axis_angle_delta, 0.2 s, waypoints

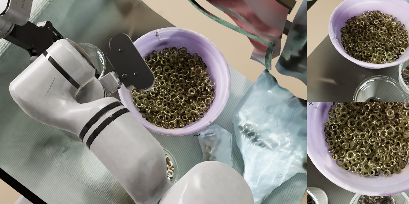R 293 -15 141, 9 -4 -100, -38 -93 0, 5. L 331 141 195, 24 -40 -88, -87 -50 0, 25. Camera 227 -156 800, 20 14 -97, 57 -82 1

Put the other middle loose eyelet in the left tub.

right position: -1.6 1.7 -5.0; rotation: 0.33 0.72 -0.60 1.1; gripper: 0.0
left position: 0.1 0.0 0.1; gripper: 2.6
